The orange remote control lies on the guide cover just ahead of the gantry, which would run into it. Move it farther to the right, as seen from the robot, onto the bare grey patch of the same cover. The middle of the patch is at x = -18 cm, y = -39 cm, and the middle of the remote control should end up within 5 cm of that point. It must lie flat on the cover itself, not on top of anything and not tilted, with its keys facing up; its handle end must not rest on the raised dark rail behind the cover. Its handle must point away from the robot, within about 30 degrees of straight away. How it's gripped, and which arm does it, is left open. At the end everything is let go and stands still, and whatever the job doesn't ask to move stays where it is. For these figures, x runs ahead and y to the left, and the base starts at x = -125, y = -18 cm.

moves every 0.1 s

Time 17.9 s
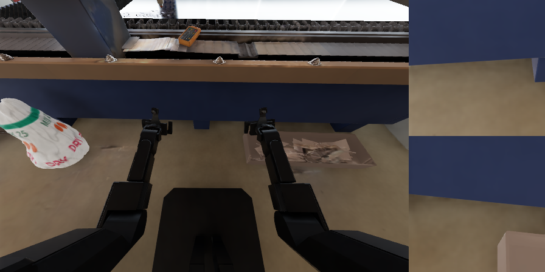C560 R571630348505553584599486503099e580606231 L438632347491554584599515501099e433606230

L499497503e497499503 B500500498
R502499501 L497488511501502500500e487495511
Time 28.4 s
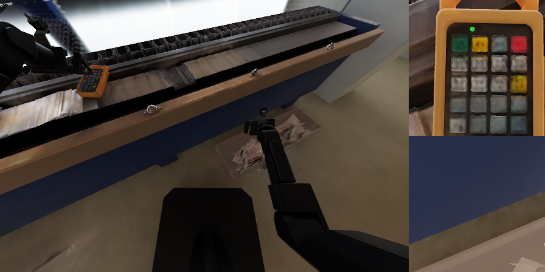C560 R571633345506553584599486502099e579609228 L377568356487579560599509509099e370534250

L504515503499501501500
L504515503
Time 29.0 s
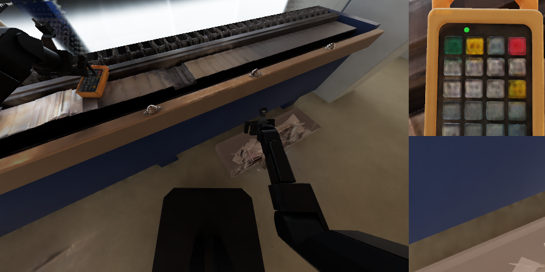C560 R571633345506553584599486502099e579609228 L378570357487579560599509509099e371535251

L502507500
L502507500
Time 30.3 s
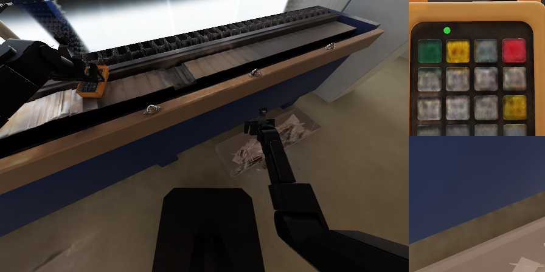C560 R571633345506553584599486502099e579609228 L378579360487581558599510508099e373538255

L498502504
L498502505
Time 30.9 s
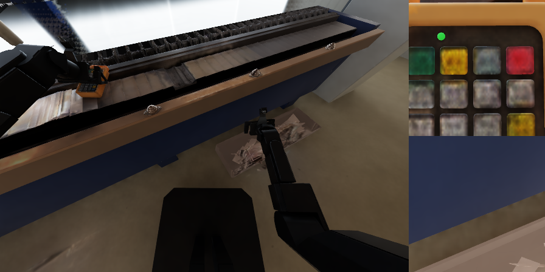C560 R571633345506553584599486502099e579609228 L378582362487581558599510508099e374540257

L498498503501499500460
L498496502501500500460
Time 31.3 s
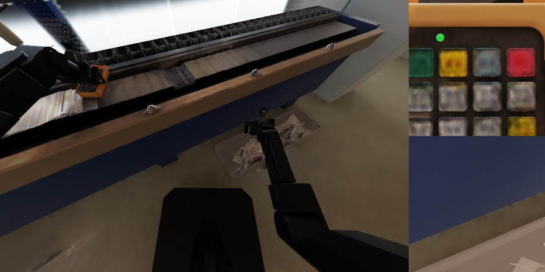C560 R571633345506553584599486502099e579609228 L378582363487581558599510508080e374540258

L499496501500499500460
L499496501500500500460
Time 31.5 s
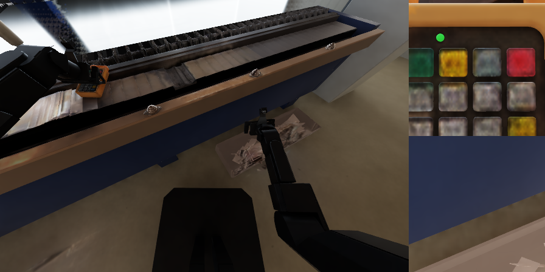C560 R571633345506553584599486502099e579609228 L378582363487581558599511508080e374540258

L499496502
L499496502
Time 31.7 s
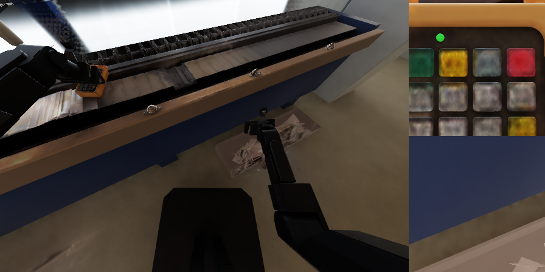C560 R571633346506553584599486502099e579609228 L377582363487581558599511508080e374540258

L500496501
L501497501
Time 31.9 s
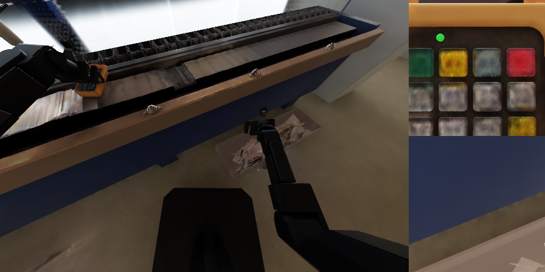C560 R571633346506553584599486502099e579609228 L377582363487580558599511508080e374540258

L501498500
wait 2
L511481498
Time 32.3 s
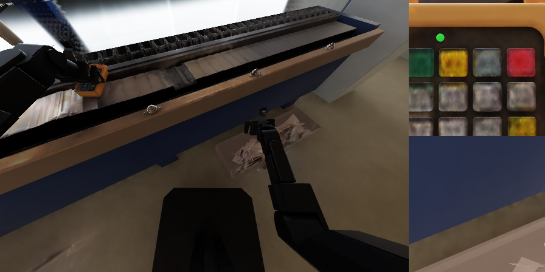C560 R571633346506553584599486502099e579609228 L377582362486581556599510509080e374539258

L523463496
L536463503503500499490
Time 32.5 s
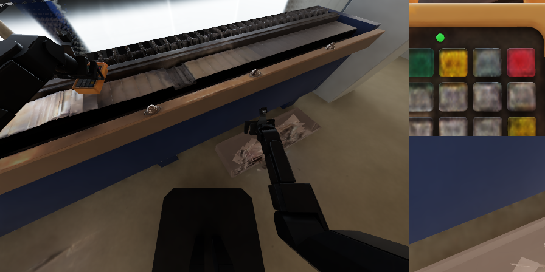C560 R571633346506553584599486502099e579609228 L382575362486582556599510511080e375538259

L539476508503498499490
L542491509500497498490
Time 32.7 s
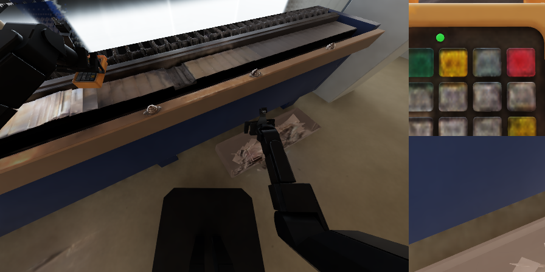C560 R571633346506553584599486502099e579609228 L387571363483581556598509515080e376538261

L535495508
L532498509500500498490
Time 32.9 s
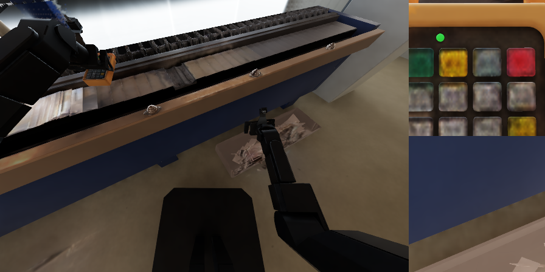C560 R571633345506553584599486502099e579609228 L394570365485582556599508515080e378540265

L528502508499495499490
L538503513499496498490
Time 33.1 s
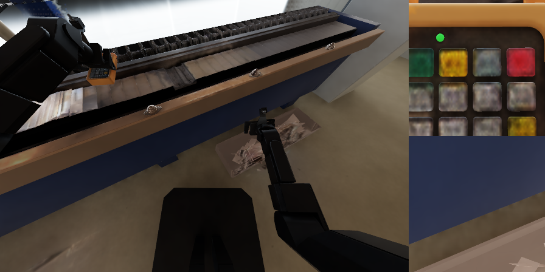C560 R571633346506553584599486502099e579609228 L396570366482582555598508520080e380540268

L535504511
L531504510499498498490
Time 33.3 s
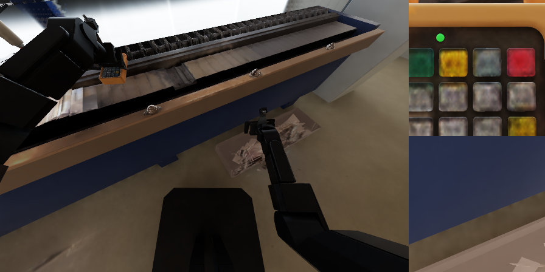C560 R571633345506553584599486502099e579609228 L406572369484583553598506521080e385542274

L527503509499494499490e516494522
L538503513499496498490e521493528
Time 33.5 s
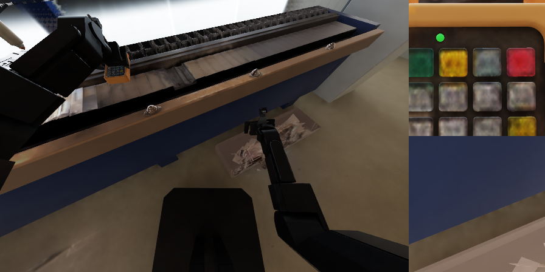C560 R571633346506553584599486502099e579609228 L411572371481583552596505526080e388541278

L531503509498499498490
L528506509498497498490
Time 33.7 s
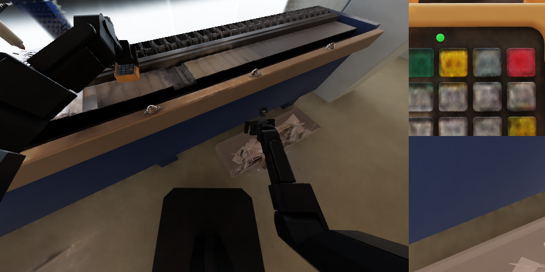C560 R571633345506553584599486502099e579609228 L418572373483584551596503526080e392541283

L525506509498493499490
L535505513499494498490
